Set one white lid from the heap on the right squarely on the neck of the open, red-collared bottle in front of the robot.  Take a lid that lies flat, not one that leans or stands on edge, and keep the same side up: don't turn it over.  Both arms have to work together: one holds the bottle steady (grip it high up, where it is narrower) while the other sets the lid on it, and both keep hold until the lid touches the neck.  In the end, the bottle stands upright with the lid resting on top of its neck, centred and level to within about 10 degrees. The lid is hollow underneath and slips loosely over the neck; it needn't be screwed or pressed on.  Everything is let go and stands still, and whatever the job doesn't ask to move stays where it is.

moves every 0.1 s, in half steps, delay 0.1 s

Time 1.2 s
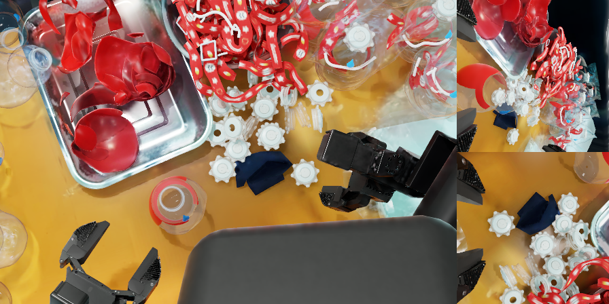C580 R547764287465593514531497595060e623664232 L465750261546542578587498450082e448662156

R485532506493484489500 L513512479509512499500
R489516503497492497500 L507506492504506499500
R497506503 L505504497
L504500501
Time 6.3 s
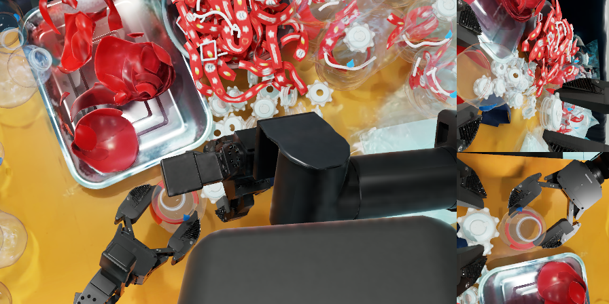C580 R495739277470595491473500596049e588669271 L482761277552537577583500444067e452674176

R481496500e480502502
R494498500e496504494
R501502496
hold
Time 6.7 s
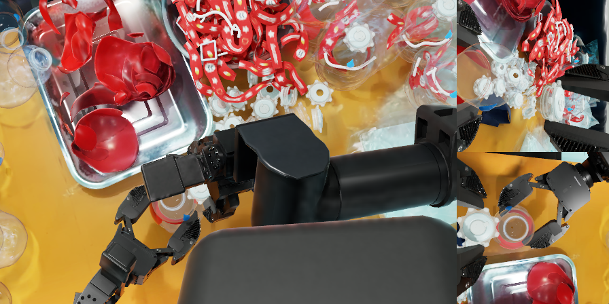C580 R491738276471595491470500595049e582669273 L482761277552537577583500444067e452674176

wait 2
R480500496
R461500489
R449500487
R450500492
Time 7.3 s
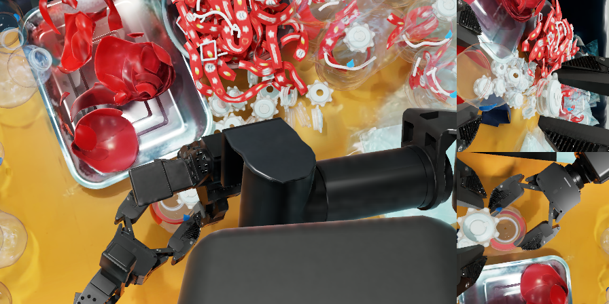C580 R486738274470595490470500595049e578670272 L482761277552537577583500444067e452674176

R464508494
R477516499
R492520499
R496520499
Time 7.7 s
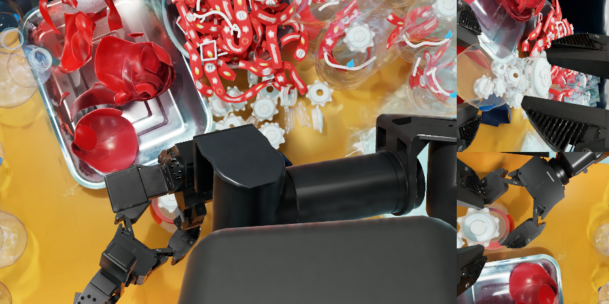C580 R479740273470595491470500595049e571670270 L482761277552537577583500444067e452674176

R500520500
R498520499
R498520499
R500518500
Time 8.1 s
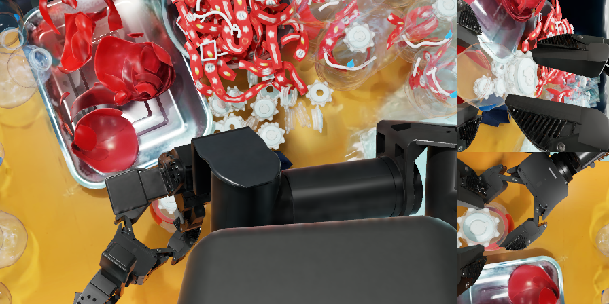C580 R479744273471595491470500595049e571671269 L482761277552537577583500444067e452674176

R500510500e503508486
R500504500e502506488
hold
hold
